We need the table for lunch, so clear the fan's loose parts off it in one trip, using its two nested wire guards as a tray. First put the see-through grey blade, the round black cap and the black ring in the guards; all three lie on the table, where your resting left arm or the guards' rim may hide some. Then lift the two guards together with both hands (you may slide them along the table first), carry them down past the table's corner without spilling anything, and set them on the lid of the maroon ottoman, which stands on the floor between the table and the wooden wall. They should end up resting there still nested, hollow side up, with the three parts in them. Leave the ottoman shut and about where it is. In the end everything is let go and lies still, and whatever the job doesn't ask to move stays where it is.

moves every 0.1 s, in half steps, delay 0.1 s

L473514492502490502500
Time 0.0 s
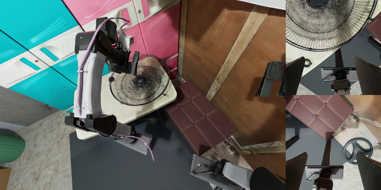C559 R588606298517587546594500465087 L457606344514590541593502463087

L447528485504480501500
L427534476506472501500
L446516480506480501500
L446518480507480503500
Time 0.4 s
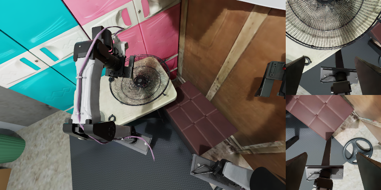C559 R588606298517587546594500465087 L450611342510590542596502473087

L441526483509478502500
L425536476507474503500
L447520481507484503500
L448520481507484503500
